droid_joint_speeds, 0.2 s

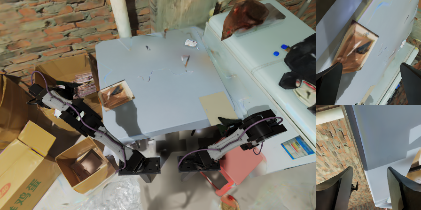R joints -72 123 41 -8 -74 7, 226 -311 688, 91 30 -28, -31 3 -95, 51. L joints 55 133 115 -50 48 -29, 394 468 817, 75 -23 -62, 60 -16 78, 85. Camera -160 48 1639, 48 -1 -88, -5 -100 -2

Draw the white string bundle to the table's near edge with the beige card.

[0.06, -0.06, -0.33, 0.95, 0.04, 0.69, 0.41, 0.00, 0.00, 0.00, 0.00, 0.00, 0.00, 0.02]
